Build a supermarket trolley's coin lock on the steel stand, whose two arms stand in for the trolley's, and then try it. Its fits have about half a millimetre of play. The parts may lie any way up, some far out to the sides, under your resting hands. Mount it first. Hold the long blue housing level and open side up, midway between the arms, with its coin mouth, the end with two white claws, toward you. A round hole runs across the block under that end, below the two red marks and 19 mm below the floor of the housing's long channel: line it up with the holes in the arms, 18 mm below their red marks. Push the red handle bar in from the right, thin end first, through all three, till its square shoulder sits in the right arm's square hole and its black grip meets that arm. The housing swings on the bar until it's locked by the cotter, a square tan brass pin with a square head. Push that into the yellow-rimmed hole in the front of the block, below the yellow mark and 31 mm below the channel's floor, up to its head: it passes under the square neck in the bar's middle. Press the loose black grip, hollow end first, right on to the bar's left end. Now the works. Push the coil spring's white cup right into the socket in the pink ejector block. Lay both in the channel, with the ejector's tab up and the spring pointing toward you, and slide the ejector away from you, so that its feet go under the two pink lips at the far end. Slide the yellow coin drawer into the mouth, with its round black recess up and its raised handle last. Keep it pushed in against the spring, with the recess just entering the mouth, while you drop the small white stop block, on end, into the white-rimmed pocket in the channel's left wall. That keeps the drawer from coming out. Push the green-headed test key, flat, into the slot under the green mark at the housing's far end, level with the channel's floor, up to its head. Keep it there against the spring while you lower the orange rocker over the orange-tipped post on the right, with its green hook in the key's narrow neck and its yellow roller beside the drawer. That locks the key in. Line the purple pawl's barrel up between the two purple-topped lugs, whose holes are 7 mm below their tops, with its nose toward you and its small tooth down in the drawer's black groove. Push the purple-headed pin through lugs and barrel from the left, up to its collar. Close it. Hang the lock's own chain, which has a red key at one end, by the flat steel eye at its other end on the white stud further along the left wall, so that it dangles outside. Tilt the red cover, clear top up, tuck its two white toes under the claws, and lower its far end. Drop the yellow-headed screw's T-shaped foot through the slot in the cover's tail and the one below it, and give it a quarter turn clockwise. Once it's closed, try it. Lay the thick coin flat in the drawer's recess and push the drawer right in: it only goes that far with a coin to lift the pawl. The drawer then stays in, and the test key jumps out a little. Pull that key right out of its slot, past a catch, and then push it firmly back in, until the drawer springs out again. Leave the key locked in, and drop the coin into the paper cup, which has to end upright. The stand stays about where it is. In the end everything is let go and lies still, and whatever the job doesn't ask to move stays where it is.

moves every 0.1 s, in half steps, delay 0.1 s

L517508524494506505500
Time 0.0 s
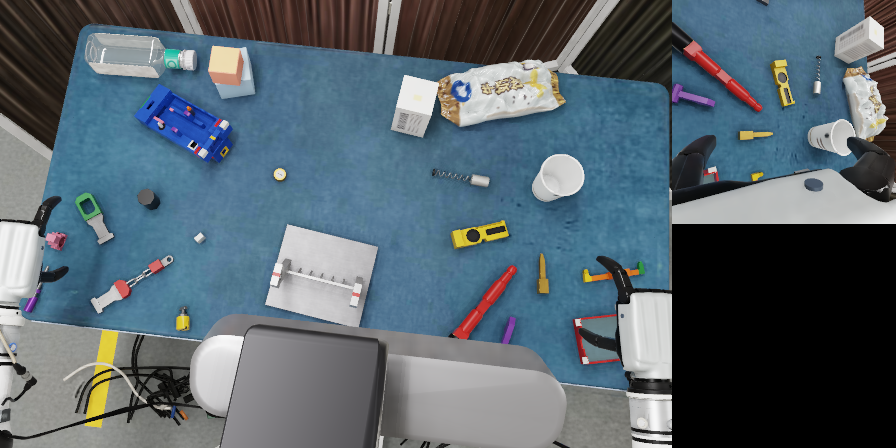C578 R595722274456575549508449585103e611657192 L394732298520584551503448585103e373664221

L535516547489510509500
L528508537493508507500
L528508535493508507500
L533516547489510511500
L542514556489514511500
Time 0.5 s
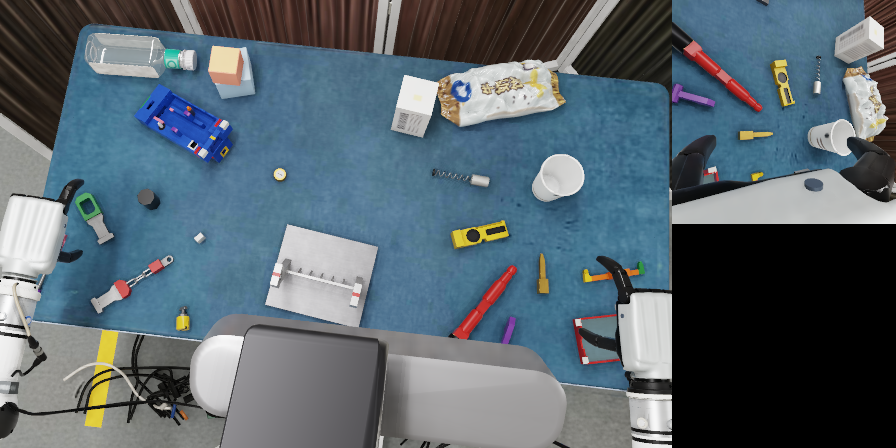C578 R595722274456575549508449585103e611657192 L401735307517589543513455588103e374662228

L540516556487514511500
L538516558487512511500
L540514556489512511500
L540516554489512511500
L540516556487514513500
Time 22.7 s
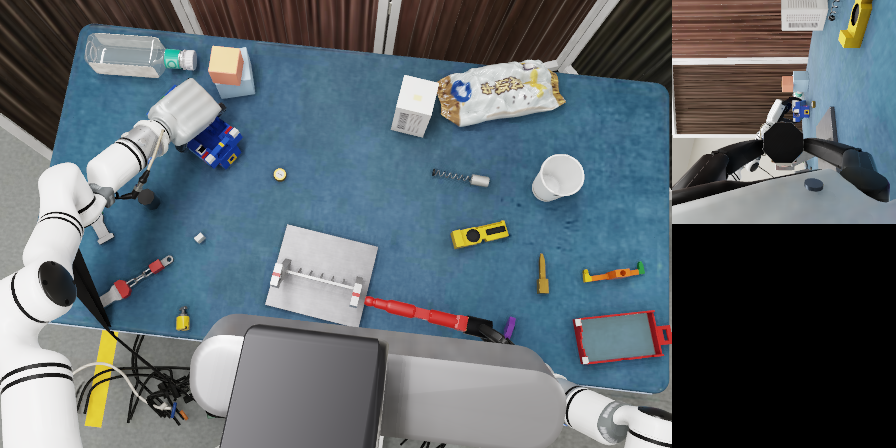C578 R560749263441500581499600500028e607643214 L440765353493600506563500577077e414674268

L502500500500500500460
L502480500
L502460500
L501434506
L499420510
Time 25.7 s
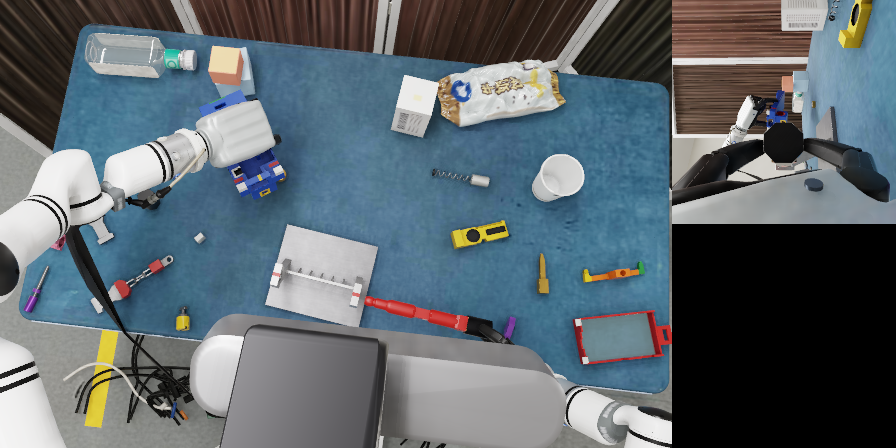C578 R560749263441500581499600500028e607643214 L466741334489598514590504543078e413645269

L555494452504528500490
L533494472504516500490
L531494469504516500490
L542492457504522500490
L535492468502516498490
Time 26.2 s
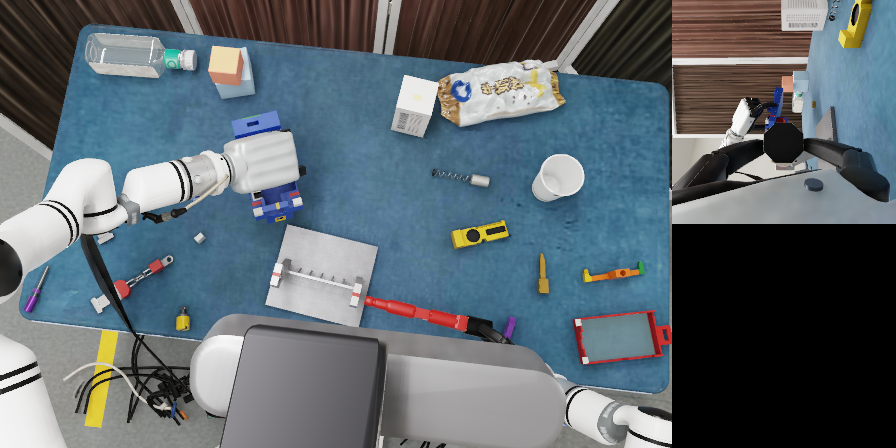C578 R560749263441500581499600500028e607643214 L477740322492598519597504523078e415643269

L533490468504516498490
L537488456506522499490
L532488462502518498490
L530484465504518498490
L532482456506522499490
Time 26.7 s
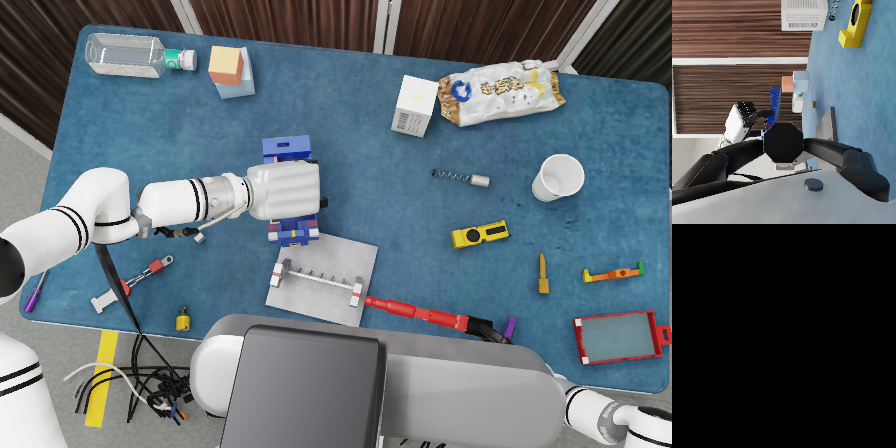C578 R560749263441500581499600500028e607643214 L484739313495597523600503509078e416641269

L530484463504516498490
L528480465504516498490
L529476453506520497490
L526480461504518498490
L526482459504518498490
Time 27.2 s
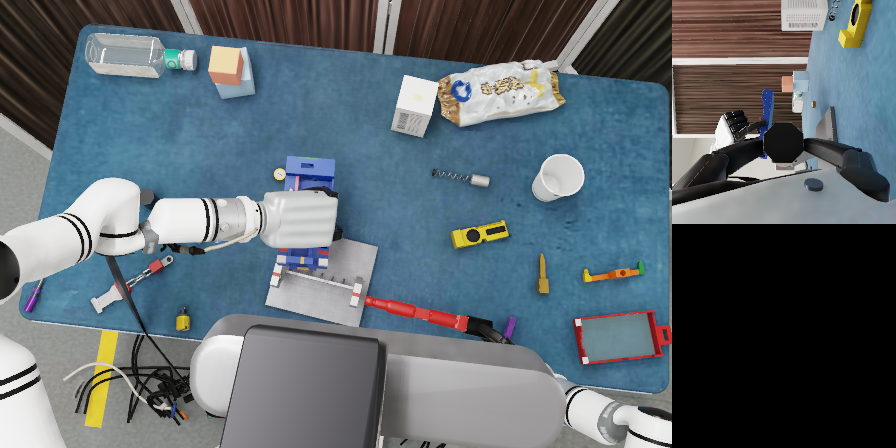C578 R560749263441500581499600500028e607643214 L492735301501596526600501491078e417638269

L525482453506520497490
L524484457502516496490
L517504474504512498490
L514522482504510500490
L512528477500508498490
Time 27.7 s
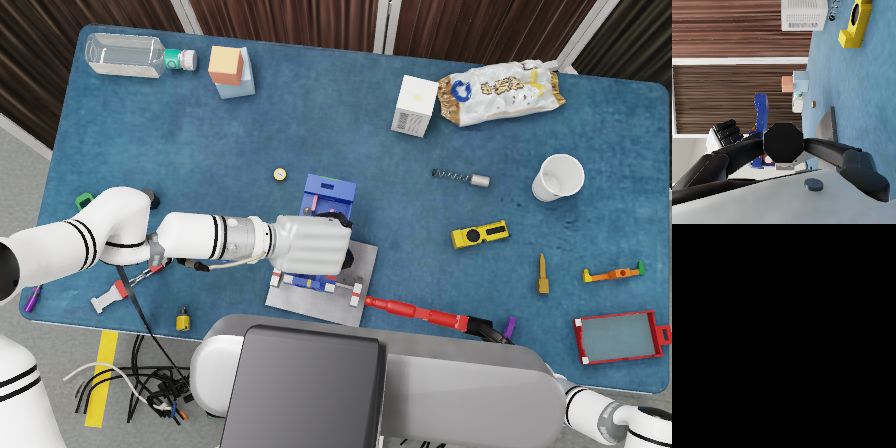C578 R560749263441500581499600500028e607643214 L496735293505595530598501478078e418638269

L508518485
L505514493
L506514497
L504514502
L504512502
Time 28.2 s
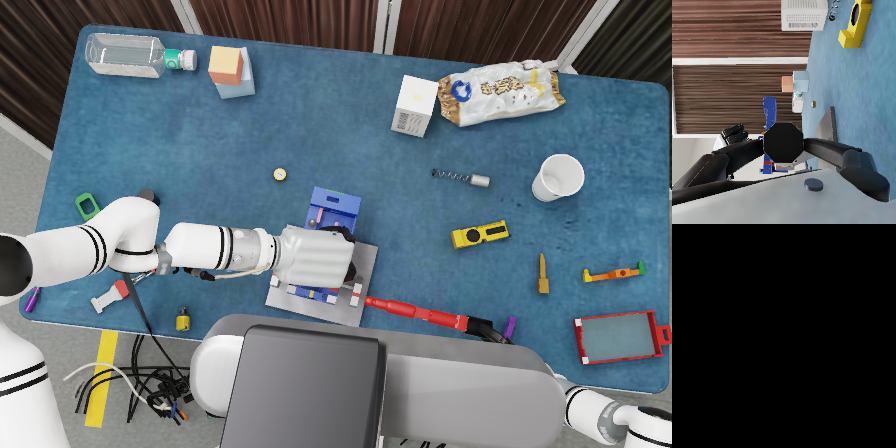C578 R560749263441500581499600500028e607643214 L497740291506595530597501477078e418643270

L502512502
L502512502
L504508502
hold
hold
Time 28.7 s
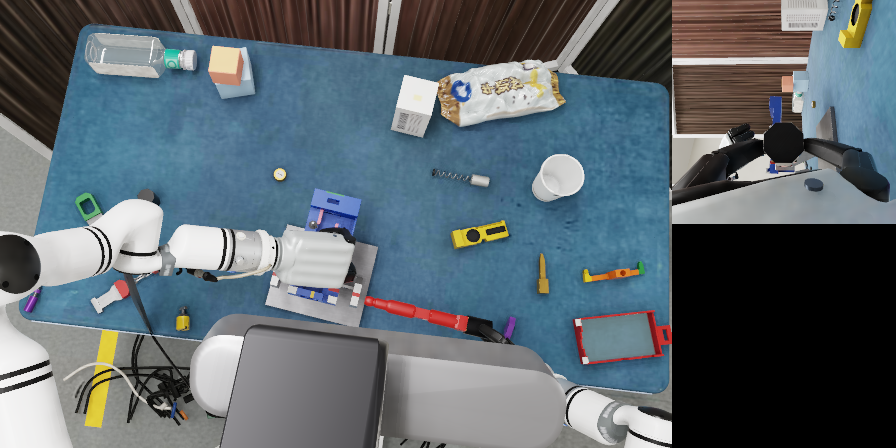C578 R560749263441500581499600500028e607643214 L497743291506595530597501477078e418645271

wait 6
R485500506 L500500502502502500490
R469502511500504500490 L499498506
R457498513
R463498508
R473500507
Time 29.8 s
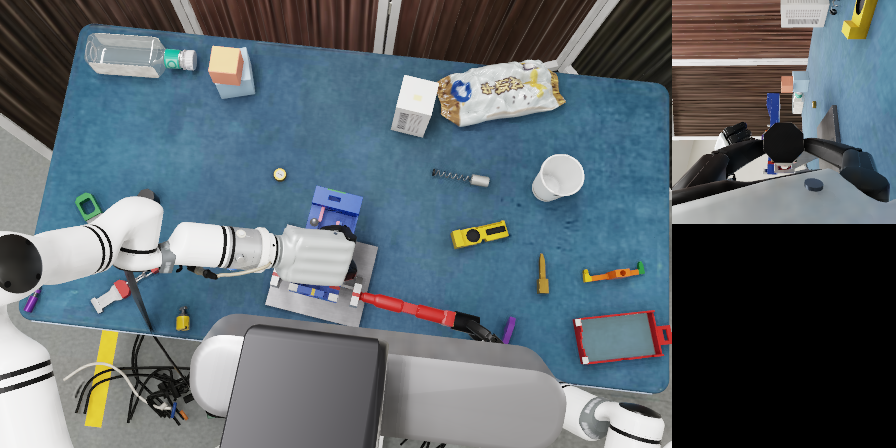C578 R554750265443500582499600500028e607645214 L497742292507595531597500476078e419645271

R479500506
R484500504
R484500504
R486500503
R484500504
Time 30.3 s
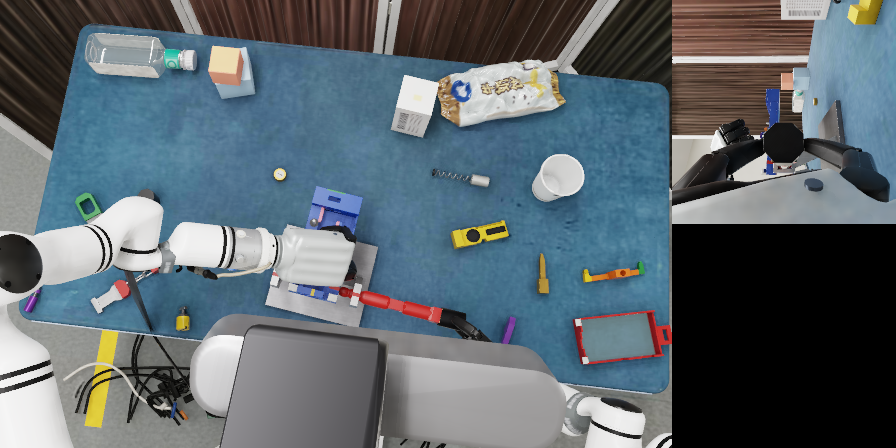C578 R550750267442500582499600500028e607647215 L497742292507595531597500476078e419645271

R486500503
R490500501
R496500500
R496500500
R496498500
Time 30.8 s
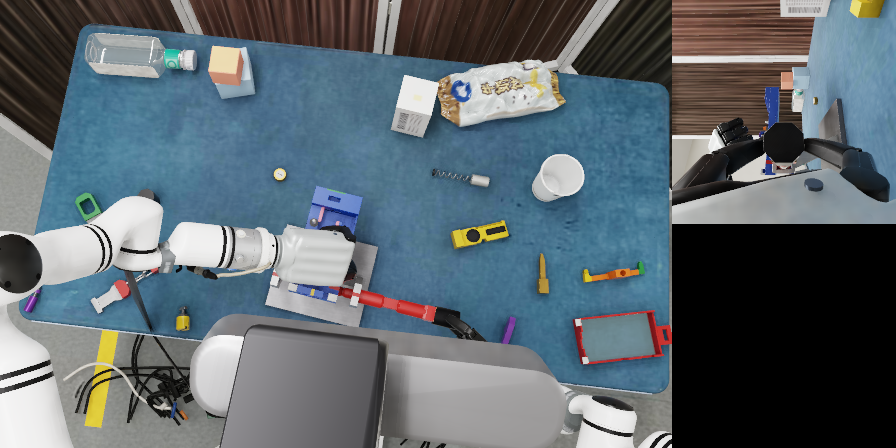C578 R548750267443500582500600500028e607649215 L497742292507595531597500476078e419645271

R496498500
R496498500
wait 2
R490500503 L502500500502500500490
R484500504
R484498504
R490500503
R490500503
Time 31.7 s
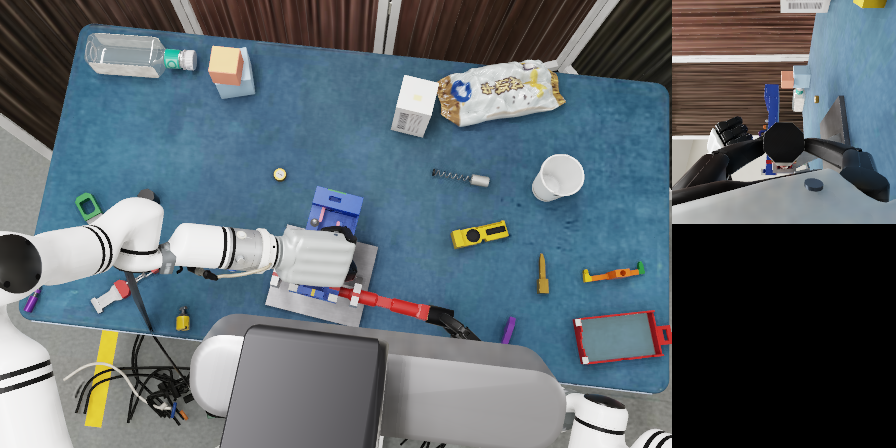C578 R545750268443500582499600500028e608650216 L497742292507595531597501476078e419645271

R488500503
R486500503
R490500503
hold
hold
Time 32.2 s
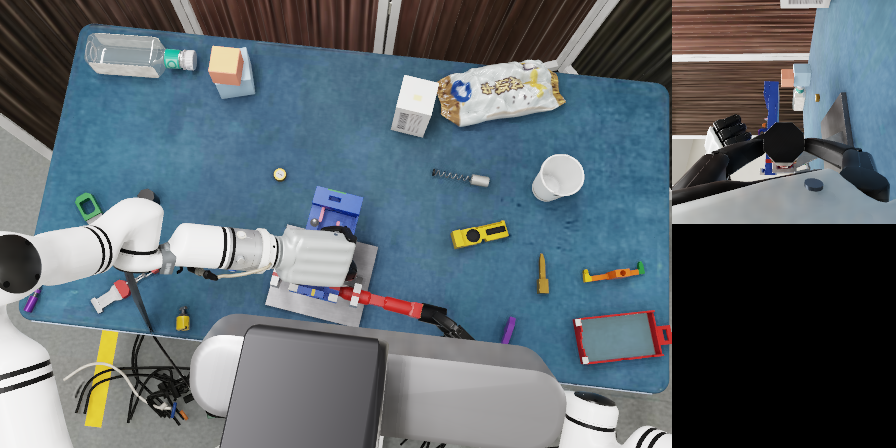C578 R542750268443500582499600500028e607652216 L497742292507595531597501476078e419645271

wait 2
R492500503
R482500504
R480498504
R482498504 L500500500500498502490
R488500503 L498500500500494500490
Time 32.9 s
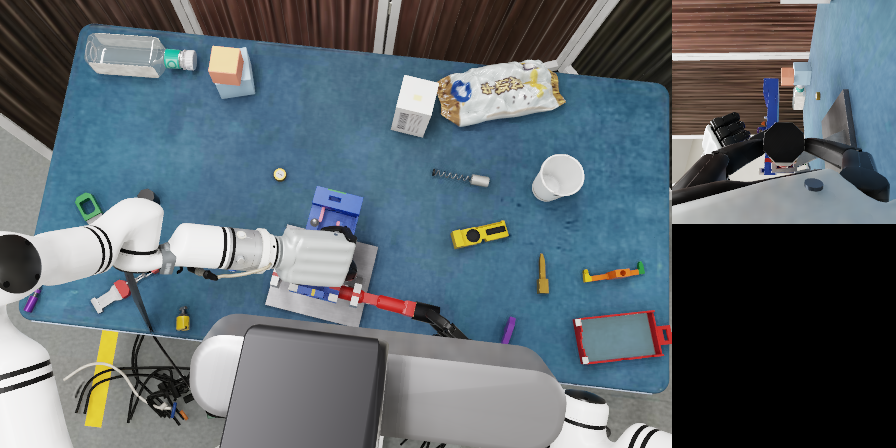C578 R539750269443500582499600500028e607654217 L497742292507595531597501476078e418645271

R490500503 L498498500500494498490
R490500503 L498500500500498496490
R490500503 L500500500500504496490
R490500503 L502500500500506500490
R490500503 L504502498500508504490
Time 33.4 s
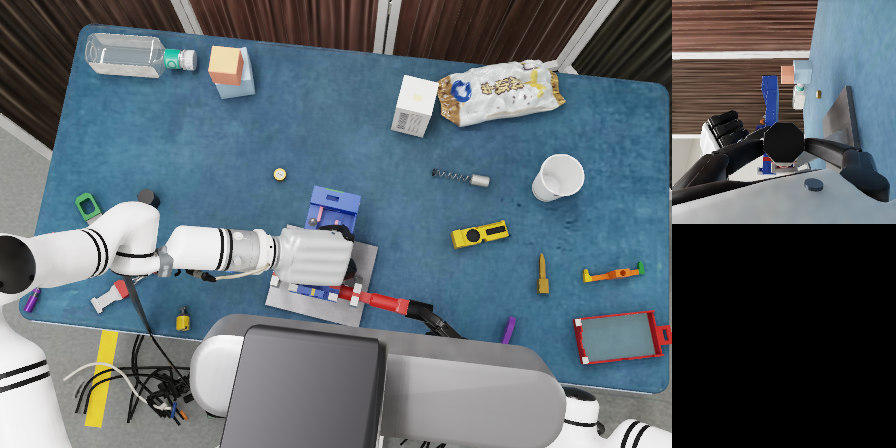C578 R537750270443500582499600500028e607656218 L497742292508595531597499478078e417646270

R490498503 L504500498502502504490
R490498501 L500500500502498504490
R488498501 L500500498498498500490
R488498503
R492500503
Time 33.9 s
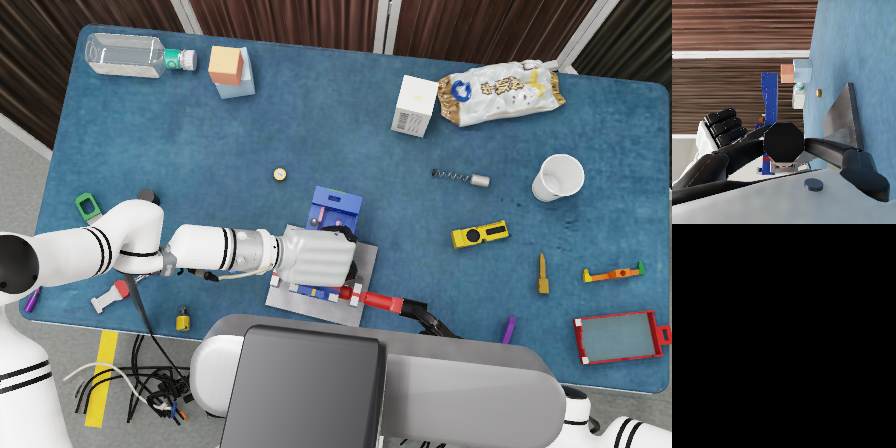C578 R534750270443500582499600500028e607657219 L497742292507595532597501477078e418645271

hold
hold
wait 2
R496500500
R494500503
R490498503
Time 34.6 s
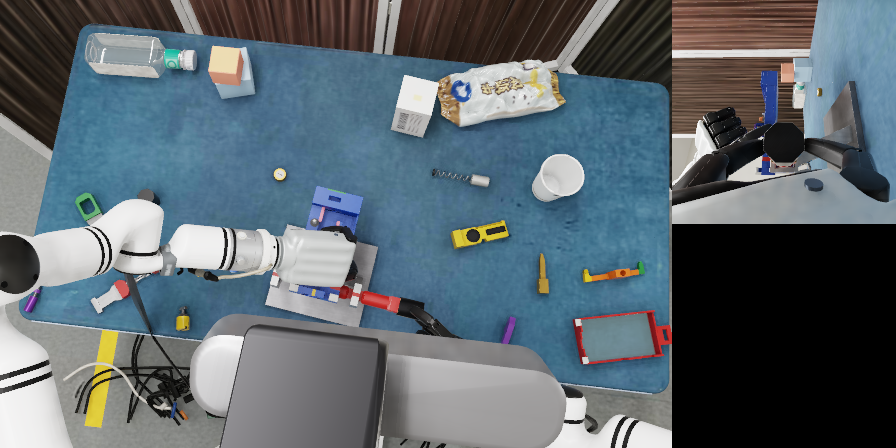C578 R533750271443500582499600500028e606658220 L497742292507595532597501476078e418645271

R490498503 L498500500500498502490
R490498501 L498500500500496500490
R488498503 L498498500500494498490
R490498503 L500500500500498496490
R496498500 L502498500500504496490
